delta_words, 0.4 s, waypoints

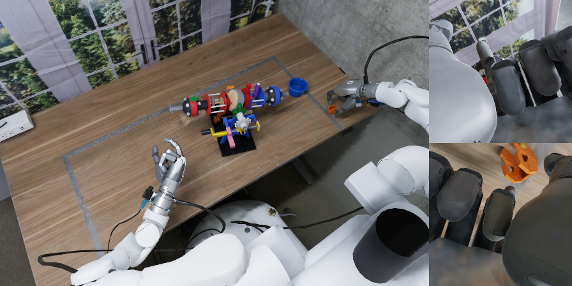R 497 1046 767, -2 100 0, 27 0 -96, 42, tips -62 -128 237, -60 -180 238, -24 -130 145, -1 -129 144, 15 -131 138. L -175 882 498, -57 -21 79, 75 -52 41, 33, tips -56 148 222, -57 189 221, -26 152 124, -7 162 127, 13 158 114. Camera 1093, 0 87 50, 100 0 0

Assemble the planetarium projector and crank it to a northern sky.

R left 7 down 25 away 6 tipaway 0 open 3t500500500i500500500r500500500l500500500 L right 0 open 1t500500500i500500500m500500500
